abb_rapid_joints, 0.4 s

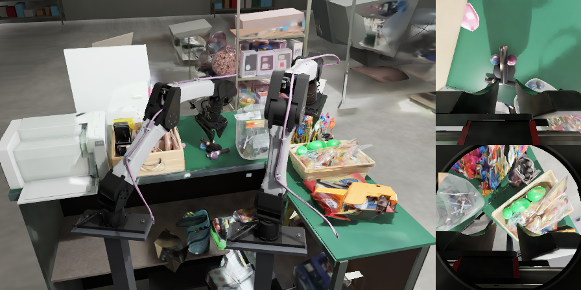R joints -17 100 95 -57 2 3, 382 -348 193, 46 -17 -87, -35 -94 0, 51. L joints -31 142 133 -68 -23 -81, 473 -10 67, 38 23 -90, 77 -62 16, 40. Camera -804 -187 771, 86 11 -50, 13 -99 0
T_ROB_R: MoveAbsJ [-16.6,99.9,95.4,-56.7,1.6,3.1], vmax, fine, tool0;
T_ROB_R: g_MoveTo 51.3;
T_ROB_L: MoveAbsJ [-30.7,142.3,133.5,-68.3,-23.3,-81.1], vmax, fine, tool0;
T_ROB_L: g_MoveTo 40.0;

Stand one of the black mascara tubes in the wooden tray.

T_ROB_R: g_MoveTo 51.6;
T_ROB_L: MoveAbsJ [-30.4,141.6,127.4,-63.1,-23.1,-80.3], vmax, fine, tool0;
T_ROB_L: g_MoveTo 41.0;
